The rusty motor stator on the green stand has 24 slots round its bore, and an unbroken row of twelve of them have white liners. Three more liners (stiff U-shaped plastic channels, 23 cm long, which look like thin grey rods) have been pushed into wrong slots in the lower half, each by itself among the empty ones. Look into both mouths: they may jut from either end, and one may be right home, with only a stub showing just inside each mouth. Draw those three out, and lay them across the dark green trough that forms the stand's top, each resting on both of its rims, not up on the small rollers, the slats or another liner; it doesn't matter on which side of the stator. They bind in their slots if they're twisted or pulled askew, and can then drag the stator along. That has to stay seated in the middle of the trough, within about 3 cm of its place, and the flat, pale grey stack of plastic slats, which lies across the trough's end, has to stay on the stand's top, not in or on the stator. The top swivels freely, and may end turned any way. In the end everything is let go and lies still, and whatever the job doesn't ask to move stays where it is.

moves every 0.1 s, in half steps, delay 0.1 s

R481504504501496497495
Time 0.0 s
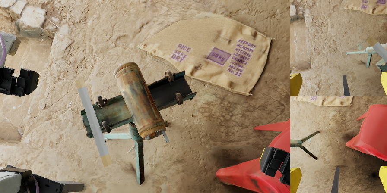C571 R583662264514589543595500468093 L416658322515586548595501468095

R462508505499492494495
R420514513499484487486
R392514515500480479488
R369514516502478476481
R368516519503480473487
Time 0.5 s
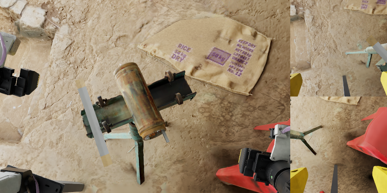C571 R563666267512590542599493487072 L416658322515586548595501468095

R373520523504484470481
R375522527506488469487
R377524530506488469481
R376528533505488468487
R376524536506488469480
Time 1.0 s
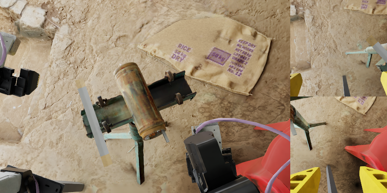C571 R528675271518589543595473515038 L416658322515586548595501468095

R372514538508486470486
R369508537510484474480
R369510532509480472487
R379516529507478471485
R388520529506478469491
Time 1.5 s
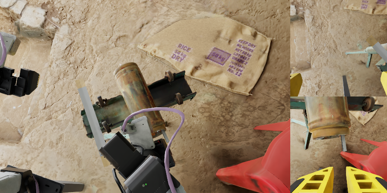C571 R499680277522585548587461531009 L416658322515586548595501468095

R424528529504486475500
R454534528504490479500
R485544531504496486500
R494548538506498490500
R500556541505498493500
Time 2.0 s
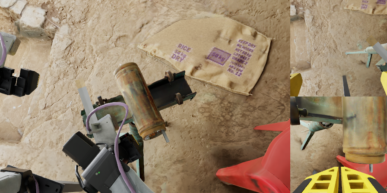C571 R486690282525583550580454537003 L416658322515586548595501468095

R506564543504500491500
R516548537505498493500
R522530531506496494500
R527510524506494494500
R530494520507492496500
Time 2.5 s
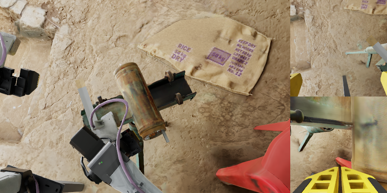C571 R489701287527583549578452539003 L416658322515586548595501468095

R531480515506486499500
R531472510507480501500
R530468508507474501500
R538472511506472499500
R546476513507468496500
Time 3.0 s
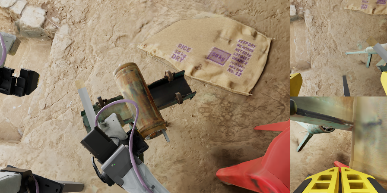C571 R491701286518584552574454549002 L416658322515586548595501468095

R550476515508466493500
R554476518508466493500
R551476522508464493500
R547478522509462495500
R543478524509460495500
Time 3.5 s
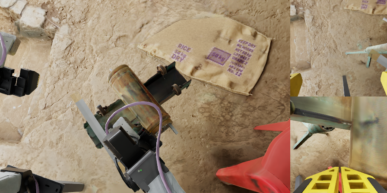C571 R499701287506584554562454564002 L416658322515586548595501468095

R537478525508458498500
R533478525508458498500
R528478525509458500500
R525478525509460500500
R521478525509462500500
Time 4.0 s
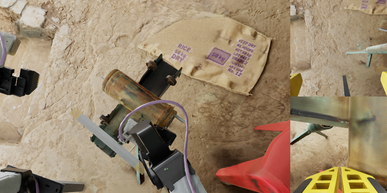C571 R506701290493584553545455577002 L416658322515586548595501468095

R518478524510466501500
R515478523512468500500
R513478523513470502500
R511478524513472502500
R510478522511476503500
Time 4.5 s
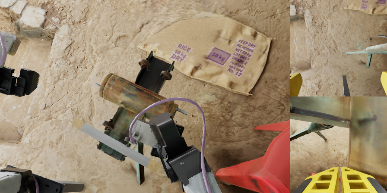C571 R509701292483585551530455584002 L416658322515586548595501468095

R508478523511478503500
R507478521511480503500
R506478522511482503500
R506478522511484503500
R507478524513486502500
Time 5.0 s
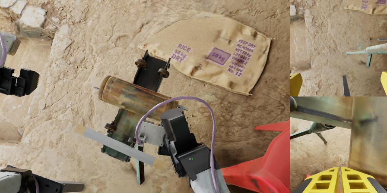C571 R511701293476584548520456587002 L416658322515586548595501468095

R508478526512486500500
R505478525512490500500
R502478524510494501500
R501478522510498501500
R501478522510500501500
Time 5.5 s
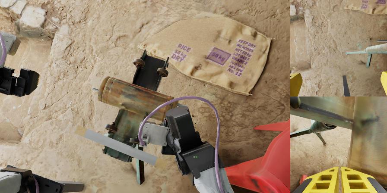C571 R512701293474584547515455588002 L416658322515586548595501468095

R501478522510500501500
R501480522510500501500
R500482521508500502500
R500488516508500502500
R498492513505500502500
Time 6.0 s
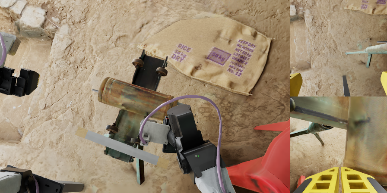C571 R513699295473583549515453587002 L416658322515586548595501468095

R496494509
R496496505
R495498503
R497498502
R497498502
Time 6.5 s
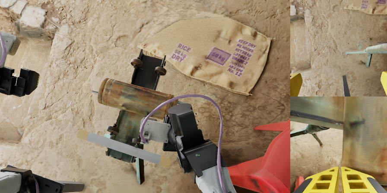C571 R513698296473582550515452586002 L416658322515586548595501468095

R497498502
R497498502
R497498502
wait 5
R500502500 L507508501502508499500
R501502502500496500500 L513516502503516498500
R502500503 L529534502508536493489
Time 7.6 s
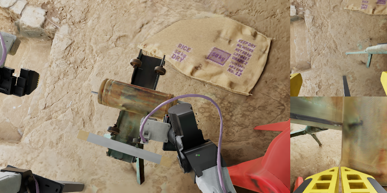C571 R513698296473582551515452586002 L416660322516587547594501467095

R502500503500492500500 L543544503513552490489
R503502505498490501500 L556550505520568486485
R503502505498490501500 L563548510525576484491
R502502503498490501500 L570548514527582483486
R502502499498490501500 L572546514529586482490
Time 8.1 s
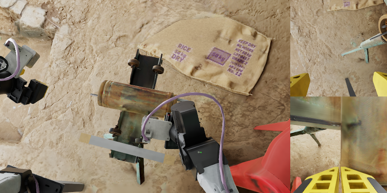C571 R514698298472582550513451586002 L424673322536584541577498436072

R508498486498492501500 L574544513529586479486
R518492474498492501500 L572550514529586479490
R540490468506490506505 L573556512527586478486
R563486462513488511505 L571556508527588478490
R580490462520486514506 L571554504526588476486
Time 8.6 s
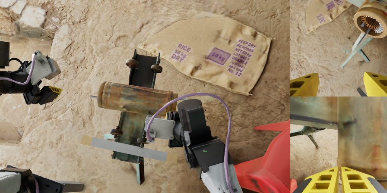C571 R519695299467577555511446583004 L435686325561575526537502407049

R572498461518480515500 L571556499526588476491
R549510473517474518509 L568552494523582476488
R533518481515470519507 L567548488521578477492
R523522496520468523514 L555528487518564479493
R519524510524466526511 L543510492516550480500
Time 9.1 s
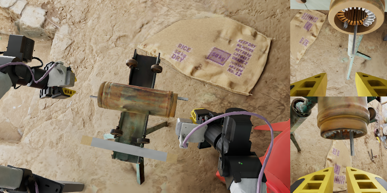C571 R535692302457561567512430571019 L445700327573569501491511401032

R509532508518470524510 L528492489509532483500
R501532502512472521505 L521488484501518486500
R487524485504478516500 L516488480496510489500
R482520476497484511500 L514488480492508491500
R480526468489488509500 L514490480491506489500
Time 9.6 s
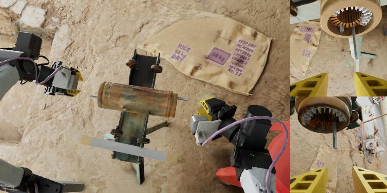C571 R539691308445544570510420559029 L447701328574567498480519404031

R485536465482492508500 L513490481490506490500
R487540464479494507500 L510492485491504492500
R488542463477496508500 L508494489493502495500
R490540466479498507500 L503498494
R493532472481498506500
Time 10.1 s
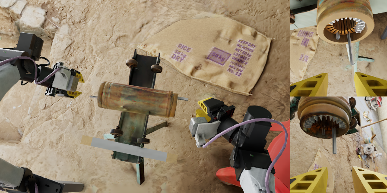C571 R537693306441545568509421560029 L449699325577563494479517404031

R496518481486500503500
R499508489492500502500
R501504493
hold
hold
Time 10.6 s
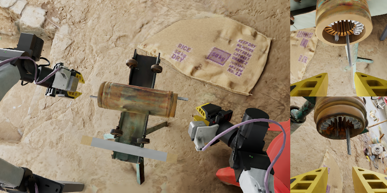C571 R537696304440548565511425565029 L449699325577563493479516404031

hold
R500496500
R500496500
R500496500
R500496500
R498494501
R499494503
R499496503
hold
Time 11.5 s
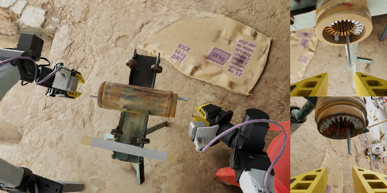C571 R537696304440548565511425565029 L449699325577563493479516404031

hold
R499498507506500499500 L499508498492498502500
R500500512514500497500 L500518496482498505500
R499502514519500496500 L500528491473498509500
R498504517522500494500 L499534482463496512500
R501500522526500492500 L498536476458496515500
R499500526526498492500 L499536473456496516500
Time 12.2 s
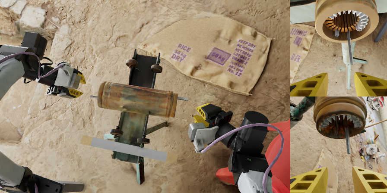C571 R537697305441542569509419558029 L449704326576564486479503402031

R499504526526498492500 L500530472460496515500
R497510527526498492500 L502524471464496513500
R495516524526498492500 L509518472474498510500
R493514525526498492500 L516514475482498508500
R494508526527498491500 L521514477488498507500
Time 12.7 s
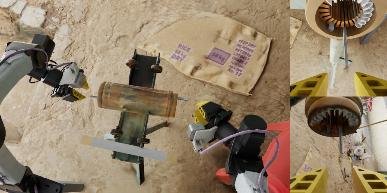C571 R537697308442534574506411545029 L451708324573564477481486403031

R495506528527498491500 L525516479490498506500
R494506526527498491500 L523518480492498507500
R493508525527498491500 L524516482494498506500
R492510523527498491500 L514512485496498505500
R492508523527498491500 L505508488
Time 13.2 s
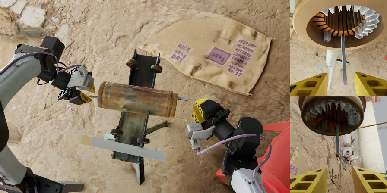C571 R537698312442523578502405530029 L456710322572565475480484403031

R491508521525498491500 L499504489497498504495
R490504519525498491500 L496504489497498504495
R486506520517500493500 L496504489495498503490
R483508519511500496500 L498504488495498503490
R481512520505502497500 L497502490497498504490
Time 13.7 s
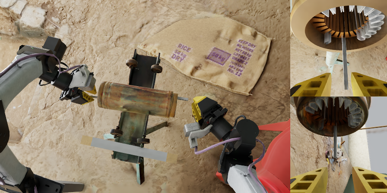C571 R534697314440516579499402520029 L456711321572565474482482403017

R482514521 L498500492499500503491
R484514525 L498496497501500502492
R483512528501506497500 L500492500503500501494
R484508529502506499500 L502492499502500499495
R484506529502506499500 L502494499502500499495
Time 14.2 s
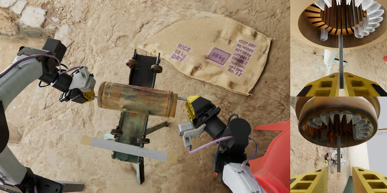C571 R530699315440517578498402519029 L456711320571565475482482403004

R491506526502506499500
R497506523502506499500
R502506520502506499500 L483502503500502504500
R502504520502506499500 L466502505502502508505
R501506518 L441502510503504514500
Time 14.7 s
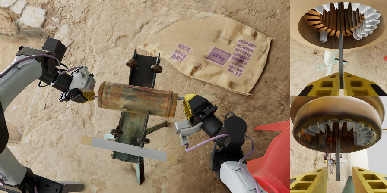C571 R529699316440517578497402519029 L455711320571566474482482403003

R501506518 L425500513504504519500
R501506513 L401504517503506526500
R502502508 L388508517502508529500
R500498504 L379512518502508529500
R499496503 L370520518501508530500
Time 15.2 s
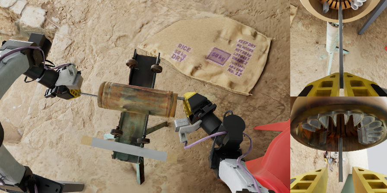C571 R530700318442517580497402518029 L444709323565572475481484403004

L344526524502506536500
L312528528503504542500
R500500500 L500500500500500500500
hold
L497498502
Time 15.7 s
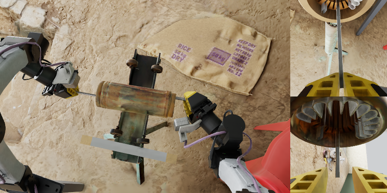C571 R529699319442516580497402518029 L443710324565571473479483404004

L496494505
L497494504
L499494503
L499494503
L499494503
L499494503
L499494503
L499494503
L499494503
L499496503
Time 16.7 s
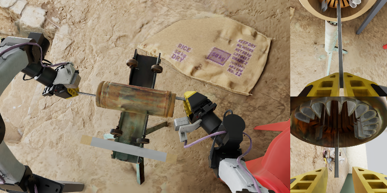C571 R529699319442516580497402518029 L443710324564572473479483404004

L498496501
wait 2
L502502499
L503506496500498500500
L503508496499498503500
L502512495
L502514495
L502514495
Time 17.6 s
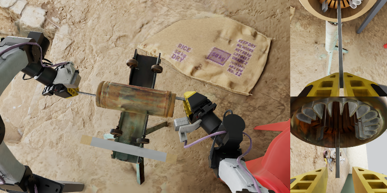C571 R529699319442517580497402519029 L442709324564572474480484403004

L494516497497498504500
L487516498
L480516497496498505500
L476516498497498506500
L469516499497500506500
L463516500497500506500
L465516499497500506500
L465518499495498507500
L465518499496498509500
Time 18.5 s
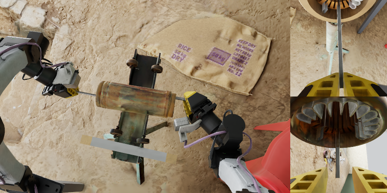C571 R529699319442517580497402519029 L442709324564572475479485403004

L465518499496498509500
L465518499496498509500
L465518499496498509500
L465518499496498509500
L465518499496498509500
L465518499496498509500
L465518499496498509500
L465518499496498509500
L465518499496498509500
L465518499496498509500
L475520496496498509500
L484520495496498509500
L493522492496496509500
L502524492496496509500
L504526491496496509500
L501530493495496507500
L502534492495498507500
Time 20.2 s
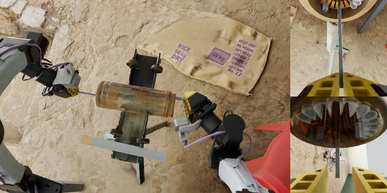C571 R529699319442517580497402519029 L442709324564573476481485403004

L504538491494500506500
L504536491494500506500
L504534491494500506500
L504532491494500506500
L505532493494500506500
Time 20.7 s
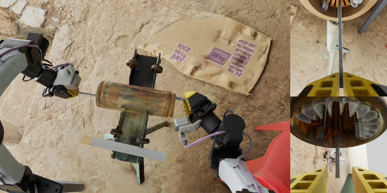C571 R529699319442517580497402519029 L442710324564573476481485403004

L505530493494500506500
L505530493494500506500
L503526494496500505500
L503526494496500505500
L503526494496500505500
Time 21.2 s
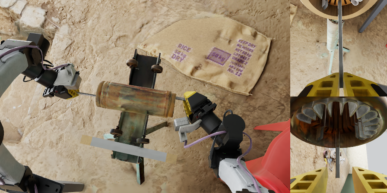C571 R529699319442517580497402519029 L442710324564573477481485403003

L503524494493500504500
L503524494493502504500
L503524494493502504500
L503524494493502504500
L500518496495500503500
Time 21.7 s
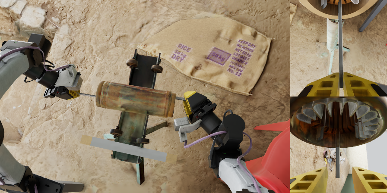C571 R529699319442517580497402519029 L444712323562574475480485403004

L495510498
L493506499
L493506499
L495504498
L496504497
L496504497
L496502497
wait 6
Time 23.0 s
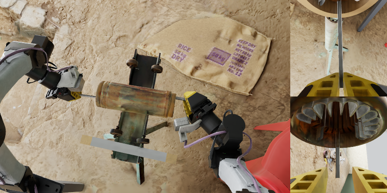C571 R529699319442517580497402519029 L444713323562574475481483403003

L496494500
L494488501499500503500
L490484503
L486480503498500505500
L478482506
L471482510
L462484510
L454484512
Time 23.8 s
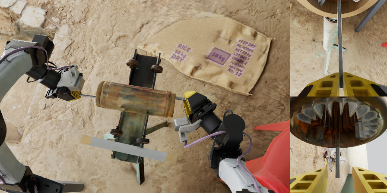C571 R529699319442517580497402519029 L444713323562573473480481404003

L439486514506500506500
L426488516506500510500
L443486514506502506500
L458484515505504502500
L473484513506504499500
